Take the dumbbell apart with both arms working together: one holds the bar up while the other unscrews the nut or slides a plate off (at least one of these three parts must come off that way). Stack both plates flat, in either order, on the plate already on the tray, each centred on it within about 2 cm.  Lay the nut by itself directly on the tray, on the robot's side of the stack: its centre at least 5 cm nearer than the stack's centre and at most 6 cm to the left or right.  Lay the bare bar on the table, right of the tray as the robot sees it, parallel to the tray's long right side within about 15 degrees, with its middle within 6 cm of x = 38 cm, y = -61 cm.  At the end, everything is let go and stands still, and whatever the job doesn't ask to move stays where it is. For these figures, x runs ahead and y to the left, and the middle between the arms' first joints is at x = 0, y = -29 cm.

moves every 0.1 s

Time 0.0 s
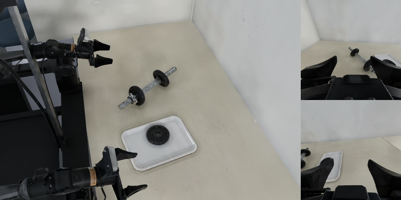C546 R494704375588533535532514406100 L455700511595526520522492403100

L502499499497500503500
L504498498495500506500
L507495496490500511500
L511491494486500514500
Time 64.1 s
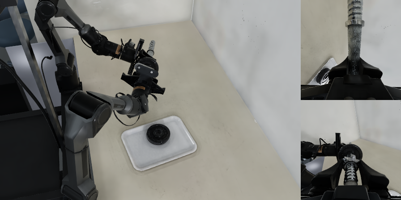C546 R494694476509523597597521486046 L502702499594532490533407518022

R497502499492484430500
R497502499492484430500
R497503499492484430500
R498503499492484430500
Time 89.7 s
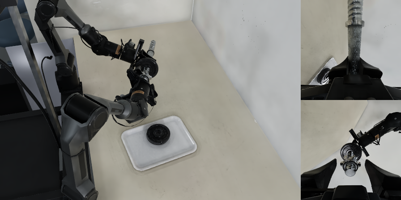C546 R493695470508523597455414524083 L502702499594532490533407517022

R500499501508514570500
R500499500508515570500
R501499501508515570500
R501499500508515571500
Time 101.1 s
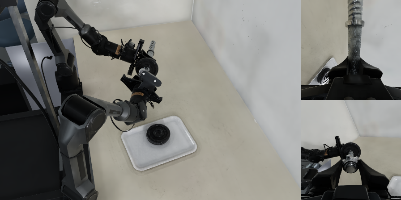C546 R493693468509523597589542482046 L502703499594532490533407518022

R498500500492484428500
R498500500492484428500
R498500500492484428500
R499500500492484428500
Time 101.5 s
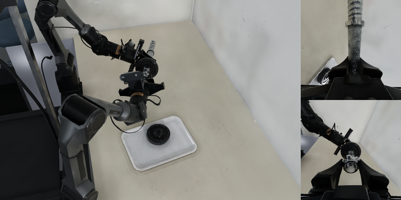C546 R493693468509523597593464500046 L502703499594532490534407518022

R499499500492484428500
R499499500492484428500
R499499500492484428500
R500499500492484428500
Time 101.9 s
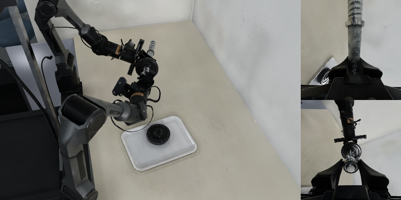C546 R493694467509523597539409518046 L502702499594532490533407518022

R500499500491484428500
R500499500491484428500
R500499500491485428500
R500500500492485428500
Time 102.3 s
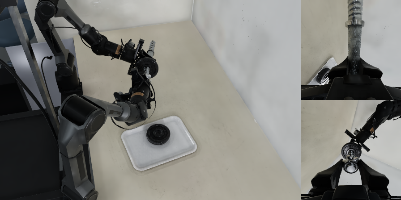C546 R493694467509523597459412524046 L502702499594532490533407518022

R500500500491485428500
R500499500494489451500
R500499500497494475500
R500499501499498492500
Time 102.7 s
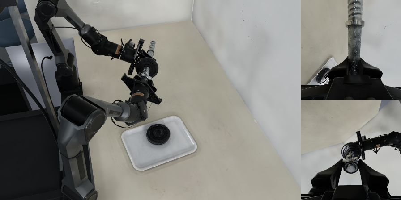C546 R493694467509523597420444520046 L502702499594532490533407518022

R499499501500499496500
R499499501500499497500
hold
hold
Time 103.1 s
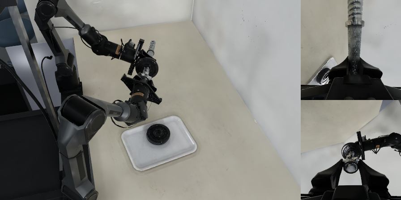C546 R493694467509523597418446520046 L502702499594532490533407518022

hold
R500499501503504523539
R500499500505509545539
R500499501507513563525
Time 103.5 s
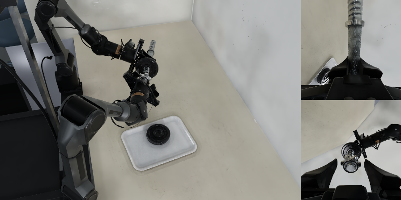C546 R493694467509523597438425523081 L502702499594532490533407517022

R499499501508514569505
R499499501508514570500
R499499501509514570500
R499499501509514571500
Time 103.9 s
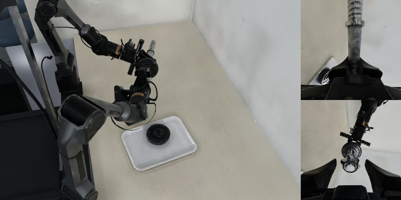C546 R493694467509523597511403522084 L502702499594532490533407517022

R499499501509514571500
R499499500509514572500
R499500500509514572500
R499500501509514572500
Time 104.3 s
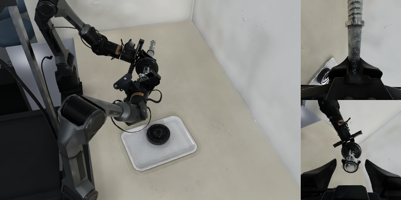C546 R493693467508523597580440508084 L502702499594532490533407517022

R499500501509515571500
R499500500509515571500
R500500500509515572500
R499501500509515572500
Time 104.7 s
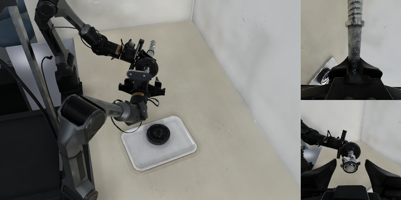C546 R494693467508523597598514488084 L502702499594532490533407517022

R499501500509514572500
R499501500508514571493
R498501500508514571493
R499501500508515571480
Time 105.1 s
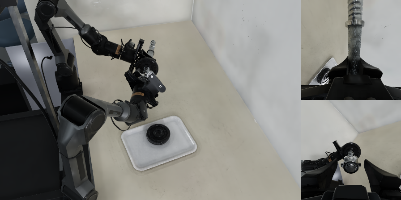C546 R494693467508523597563574477077 L502702499594532490533407517022

R499501500508515571483
R499501500503505525472
R499501499498496479479
R499501499494489445491
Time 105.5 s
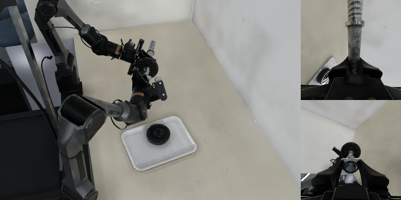C546 R494693467508523597536590476046 L502702499594532490533407518022

R499500499493486434495
R499500499492486431495
R498500499492485431495
R498500499492485430505
